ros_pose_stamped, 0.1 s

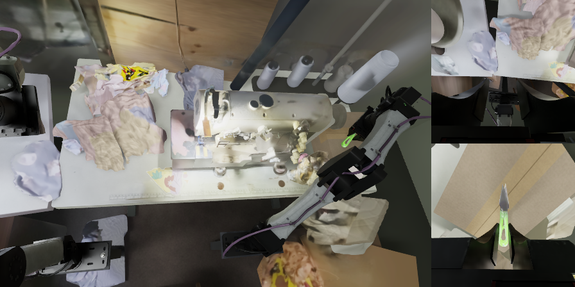R 337 -669 142, 26 -34 -91, -76 -65 3, 17. L 277 312 293, 46 6 -88, 9 -100 -2, 52. Camera 3 -3 852, 38 -19 -90, -8 -98 17
right_pose: {position: {x: 0.3366, y: -0.6690, z: 0.1424}, orientation: {x: 0.889, y: -0.402, z: 0.191, w: 0.104}}
right_gripper: {position: 0.0170}
left_pose: {position: {x: 0.2775, y: 0.3116, z: 0.2934}, orientation: {x: -0.970, y: -0.040, z: -0.240, w: 0.021}}
left_gripper: {position: 0.0519}

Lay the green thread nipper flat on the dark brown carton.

right_pose: {position: {x: 0.3373, y: -0.6721, z: 0.1240}, orientation: {x: 0.892, y: -0.403, z: 0.179, w: 0.100}}
right_gripper: {position: 0.0000}
left_pose: {position: {x: 0.2774, y: 0.3117, z: 0.2935}, orientation: {x: -0.970, y: -0.039, z: -0.240, w: 0.021}}
left_gripper: {position: 0.0518}
